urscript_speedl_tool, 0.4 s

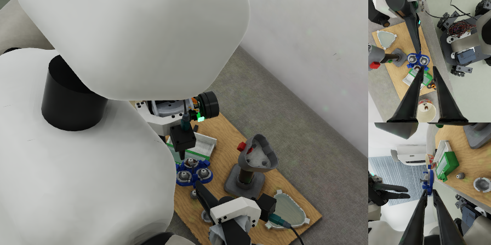R 29 705 337, -40 25 88, 4 97 -26, 7. L -16 650 373, 11 91 -39, -95 -2 -31, 14. Camera 819, 0 83 56, 100 0 0

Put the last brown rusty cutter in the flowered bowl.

speedl(in_tool([0.001, 0.000, 0.000, 0.00, 0.00, 0.00]), a=5) # right
rq_move(255) # right
speedl(in_tool([0.003, 0.006, -0.019, -0.01, -0.07, 0.07]), a=5) # left
rq_move(175) # left
